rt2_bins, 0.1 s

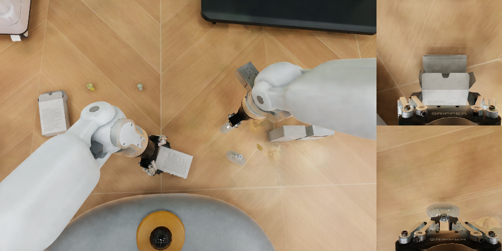R 466 -234 76, 0 0 -100, 49 -87 0, 14. L 360 -17 39, -17 -40 -90, 94 -35 -2, 74. Camera 306 -3 776, 21 -12 -97, -5 -99 11

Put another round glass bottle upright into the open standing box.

0 128 128 128 128 128 128 232 129 125 133 127 126 127 79
